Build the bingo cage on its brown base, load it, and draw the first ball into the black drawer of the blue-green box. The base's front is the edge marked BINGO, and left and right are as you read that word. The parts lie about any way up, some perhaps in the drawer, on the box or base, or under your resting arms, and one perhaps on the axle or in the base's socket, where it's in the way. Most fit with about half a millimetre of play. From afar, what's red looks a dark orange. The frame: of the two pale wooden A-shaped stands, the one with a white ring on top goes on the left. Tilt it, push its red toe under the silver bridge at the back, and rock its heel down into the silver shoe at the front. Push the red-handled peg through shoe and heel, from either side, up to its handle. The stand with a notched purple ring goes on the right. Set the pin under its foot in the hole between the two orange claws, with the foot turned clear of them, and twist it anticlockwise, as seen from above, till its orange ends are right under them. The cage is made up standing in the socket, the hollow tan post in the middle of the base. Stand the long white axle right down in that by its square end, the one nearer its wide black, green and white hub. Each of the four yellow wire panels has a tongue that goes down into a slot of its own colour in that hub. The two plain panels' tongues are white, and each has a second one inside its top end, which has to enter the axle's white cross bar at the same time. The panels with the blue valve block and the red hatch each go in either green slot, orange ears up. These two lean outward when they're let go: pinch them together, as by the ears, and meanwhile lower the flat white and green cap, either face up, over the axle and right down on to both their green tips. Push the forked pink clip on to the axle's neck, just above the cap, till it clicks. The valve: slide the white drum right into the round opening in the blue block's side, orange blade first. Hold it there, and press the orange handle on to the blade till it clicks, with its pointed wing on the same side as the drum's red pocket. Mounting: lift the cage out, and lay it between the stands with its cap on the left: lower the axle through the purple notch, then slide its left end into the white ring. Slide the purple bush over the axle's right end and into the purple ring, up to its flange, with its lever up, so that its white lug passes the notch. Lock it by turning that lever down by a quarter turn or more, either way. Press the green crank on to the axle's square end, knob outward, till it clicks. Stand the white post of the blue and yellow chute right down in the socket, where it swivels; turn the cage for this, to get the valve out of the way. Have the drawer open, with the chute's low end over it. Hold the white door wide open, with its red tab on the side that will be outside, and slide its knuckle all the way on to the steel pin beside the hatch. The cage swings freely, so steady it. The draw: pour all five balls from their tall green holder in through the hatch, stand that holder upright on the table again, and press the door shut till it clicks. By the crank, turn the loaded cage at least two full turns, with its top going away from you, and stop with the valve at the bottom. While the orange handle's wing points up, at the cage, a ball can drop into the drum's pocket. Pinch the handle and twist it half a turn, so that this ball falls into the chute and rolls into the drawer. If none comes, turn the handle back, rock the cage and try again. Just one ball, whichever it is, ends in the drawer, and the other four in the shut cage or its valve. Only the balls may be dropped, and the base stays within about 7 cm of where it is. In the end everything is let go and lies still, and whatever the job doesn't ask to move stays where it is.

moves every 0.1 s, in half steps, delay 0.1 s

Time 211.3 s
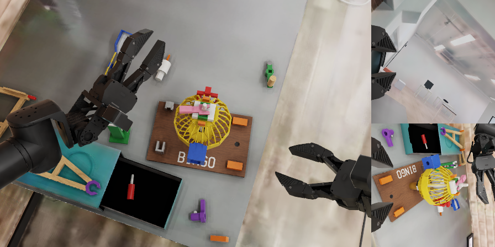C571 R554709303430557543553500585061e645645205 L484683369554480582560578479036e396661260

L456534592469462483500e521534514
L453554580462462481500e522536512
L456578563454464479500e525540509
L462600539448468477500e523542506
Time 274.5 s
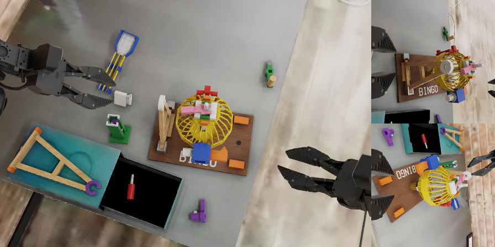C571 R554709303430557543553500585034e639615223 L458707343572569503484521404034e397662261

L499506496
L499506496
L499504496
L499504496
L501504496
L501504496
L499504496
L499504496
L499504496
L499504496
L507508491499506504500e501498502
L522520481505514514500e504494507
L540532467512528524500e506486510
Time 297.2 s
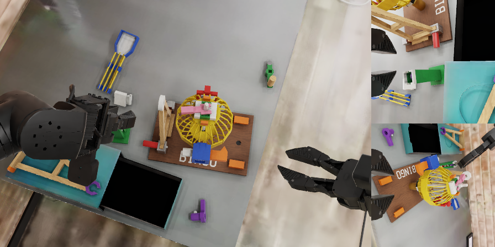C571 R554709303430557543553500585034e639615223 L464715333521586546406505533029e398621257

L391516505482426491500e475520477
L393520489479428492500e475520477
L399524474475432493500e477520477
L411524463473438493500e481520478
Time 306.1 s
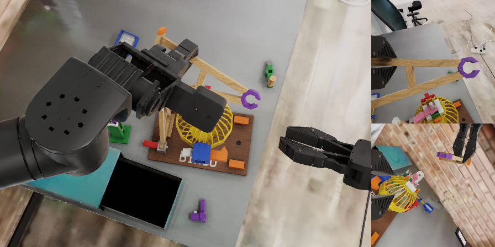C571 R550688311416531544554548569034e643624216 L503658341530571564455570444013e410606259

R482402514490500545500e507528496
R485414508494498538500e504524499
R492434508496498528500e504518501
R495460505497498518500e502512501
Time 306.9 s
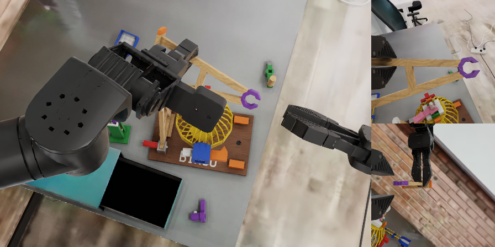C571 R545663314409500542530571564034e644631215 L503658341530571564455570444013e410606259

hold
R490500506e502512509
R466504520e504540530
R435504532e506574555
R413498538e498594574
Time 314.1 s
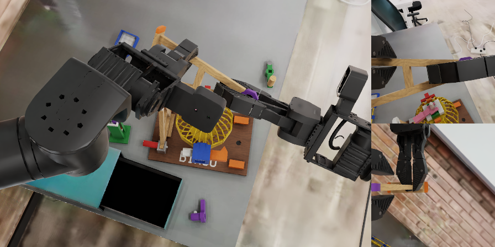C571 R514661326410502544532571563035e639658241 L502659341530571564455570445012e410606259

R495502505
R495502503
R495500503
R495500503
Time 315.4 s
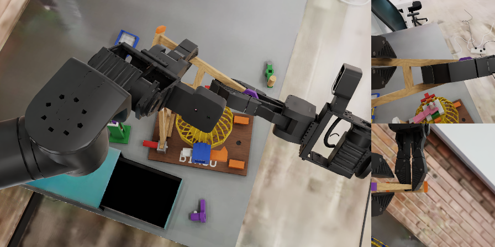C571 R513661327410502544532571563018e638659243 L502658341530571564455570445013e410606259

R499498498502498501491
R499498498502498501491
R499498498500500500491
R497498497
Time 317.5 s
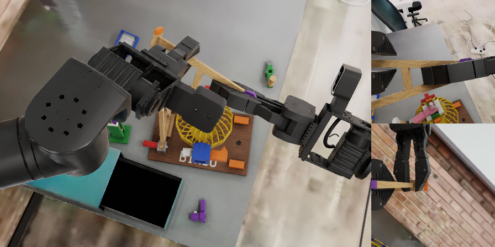C571 R512661327410502543532571563010e638659243 L503658341530570564455570445023e409606257

R503502505
R503502503
R501502502
R501502504
R503502503
R501502502
R501502502
R503502503
R503502505
R503502505
R503502503
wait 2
R501502502
R501502502 L485464473e482492474
L459402416e453480429
L459382402e448482417
L483428448507502498500e473490453
L497484487
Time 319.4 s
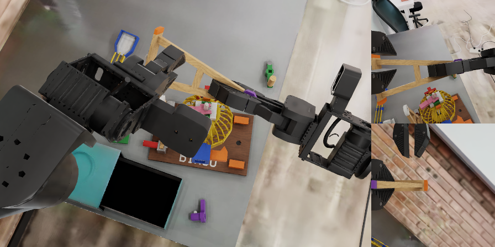C571 R512661327410502543532571563010e638659243 L496644328530571564455569444023e403604248

hold
hold
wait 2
L494504500499498498500e496504499
L478514506493494494500e485514494
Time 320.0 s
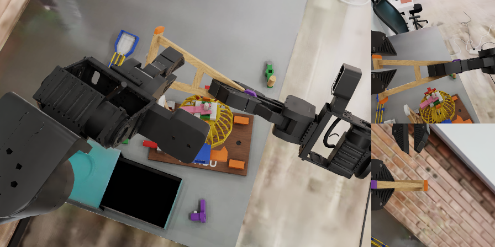C571 R512661327410502544532571563010e638659243 L496643326531570564455570445023e401604246

L456530511489488487500e468530489
L434548513485482479500e451550480
L419568509480478474500e443566472
L412584505477476469500e440580463
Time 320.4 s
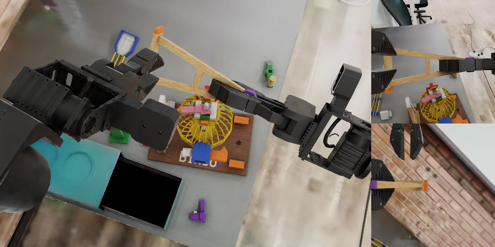C571 R512661327410502544532571563010e638659243 L485649328533572561469570435023e395612243

L412600495474472466500e440592454
L420614482469470462500e444602447
L430620468468470458500e451612437
L445624458468470456500e462620427
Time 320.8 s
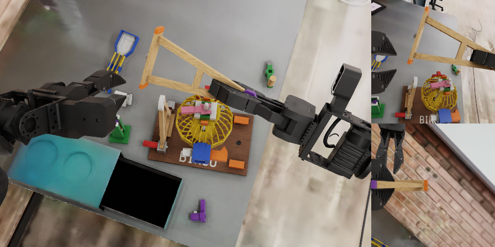C571 R512661327410502544532571563010e638659243 L470666327539573556497562422023e384628235

L465622447469472454500e476620423
L484614438469474454500e489616420
L501602436468476456500e503610422
L521586437470478457500e513602431
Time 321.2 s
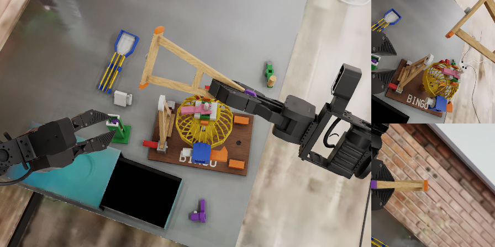C571 R512661327410502544532571563010e638659243 L461690318552569550532539413023e378653219

L528568443476480460500e520590433
L531554448480484468500e525576438
L533540457483486472500e526560451
L527526468487490480500e520542464
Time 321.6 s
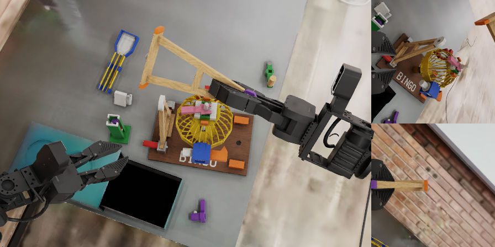C571 R512661327410502544532571563010e638659243 L467706305565560547553508416023e382672204

L516516479493496488500e514524479
L507506491e505508491
hold
hold
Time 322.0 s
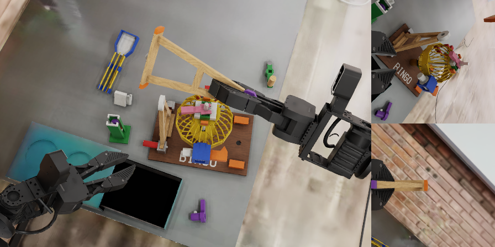C571 R512661327410502544532571563010e638659243 L470708302568557546556500417023e385678200

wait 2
R501474504e499492504
R503428505e500478508
R503410503e502472509
R502442501e501484504
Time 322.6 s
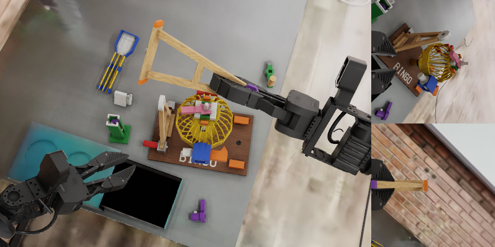C571 R513654328410503544532572562010e638657244 L470708302568557546556500417023e385677200

R500484500
hold
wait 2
R497496497502498501491e499500502
R489486493508494500491e498498508
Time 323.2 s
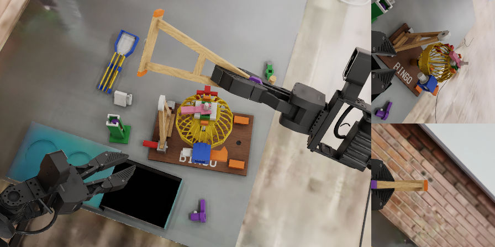C571 R513649328410502544532570563010e638655244 L470708302568557546556500417023e385677200

R479476486517488498491e494496515
R470466479525484499491e492492521
R460460470534478497491e488488528
R453460460541474495491e485482533
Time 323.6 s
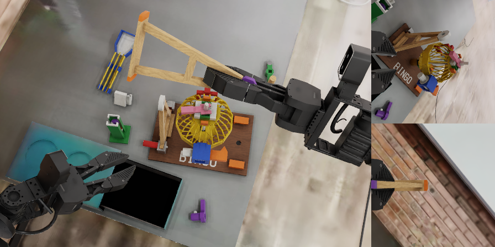C571 R508644324406497535526560576010e637654247 L470708302568557546556500417023e385677200

R450466449544468491491e482476536
R449478438547464486491e481468538
R452494433549460478491e479458540
R459516429551456473491e475448539
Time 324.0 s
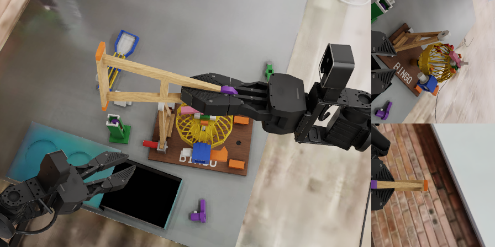C571 R498639312400498509508530595010e633649255 L470708302568557546556500417023e385677200

R472538434553456465491e474440534
R490558445551456458491e473432530
R511572459549458451491e473424524
R538584483547464442491e473418515
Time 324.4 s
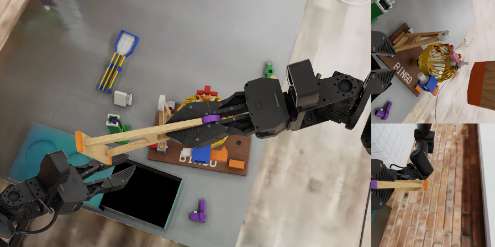C571 R494649299406527480478495597010e628637261 L470708302568557546556500417023e385677200

R565584505544468437491e474416505
R590574527541474434491e474414497
R612560545535482433491e477416487
R627538558531490432491e477418479
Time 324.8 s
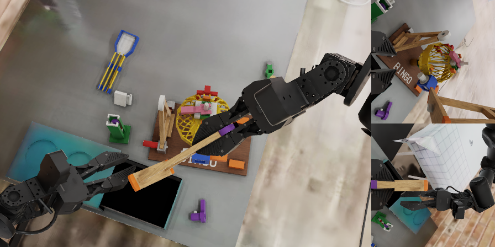C571 R509667300435572476450484585010e623621262 L470708302568557546556500417023e385677200

R638516563528496435491e478424473
R639492561525500440491e482432468
R634476555521506448491e484440467
R618466545518510455491e488450468
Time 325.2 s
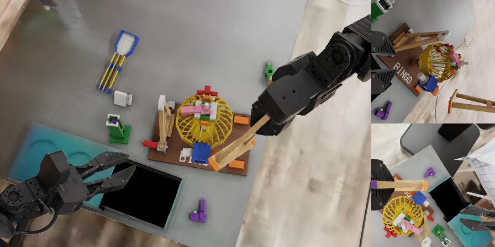C571 R538671312476596490442494581010e618607258 L470708302568557546556500417023e385677200

R599464533514510462491e491460473
R573468522509508474491e491472479
R542478514506506485491e495484486
R517490505504502495491e498492493
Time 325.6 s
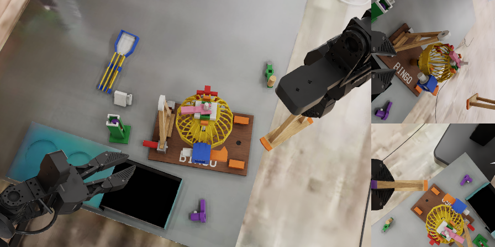C571 R556665318499600499446500584010e616599253 L470708302568557546556500417023e385677200

R504498501
hold
hold
hold
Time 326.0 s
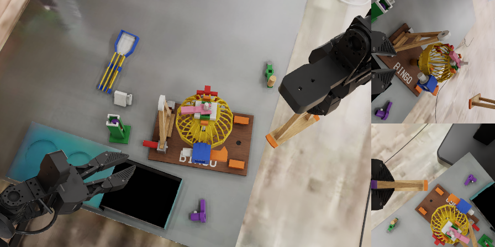C571 R557664318500600500446500584010e616599253 L470708302568557546556500417023e385677200

R490520508e493502511
R466574526498502499491e474512541
R441644540e454532577
R424696535496502499491e441552596
R419710515e436568597
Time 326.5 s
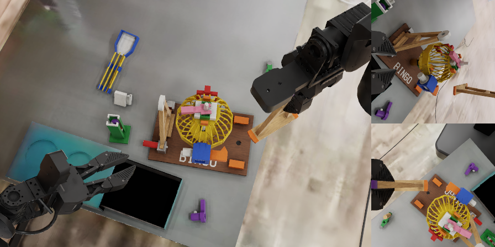C571 R550677324500600502447498585010e611601260 L470708302568557546556500417023e385677200

R429688493496496499491e443570580
R452628485496496499491e462552550
R481556486e484526521
R495512496
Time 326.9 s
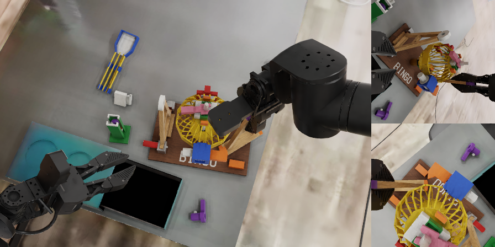C571 R536714326500600500447500585010e600613275 L470708302568557546556500417023e385677200

hold
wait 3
R499502502
R499504502
R499506502
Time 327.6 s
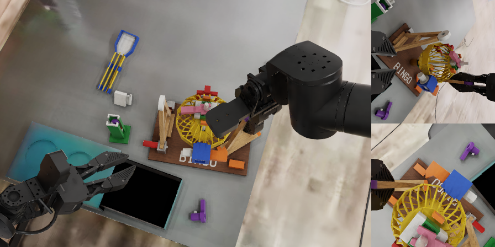C571 R536714326500600500447500585010e600614276 L470708302568557546556500417023e385677200

R500506500
R500506500
R500506500
R500506500
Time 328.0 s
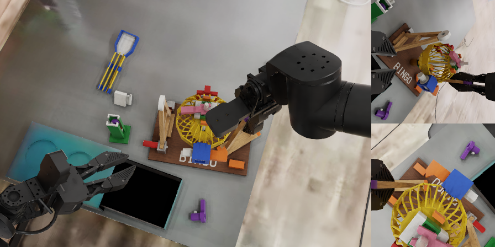C571 R536715326500600500447500585010e600615276 L470708302568557546556500417023e385677200

R500506500
R500506500
R500504500
hold
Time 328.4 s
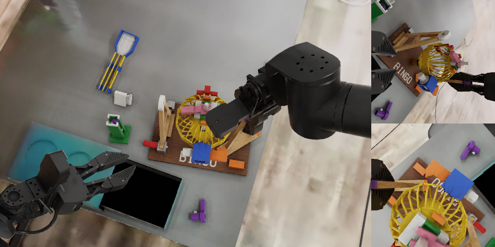C571 R536716326500600500447500585010e600615277 L470708302568557546556500417023e385677200

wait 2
R500504500
R500506500
R500506500
R500504500
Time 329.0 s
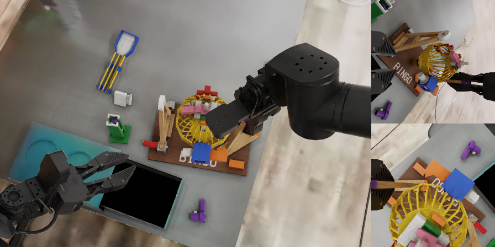C571 R536717326500600500447500585010e600615277 L470708302568557546556500417023e385677200

R500504500
R500504500
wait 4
R500502500500486500491
R500502500500472500491
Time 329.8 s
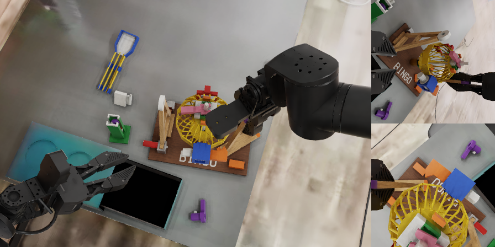C571 R536717326500600500445500584010e600616277 L470708302568557546556500417023e385677200

R500502500498468499491
R500502500500466500491
R500502500500466500491
R502502501499468502491
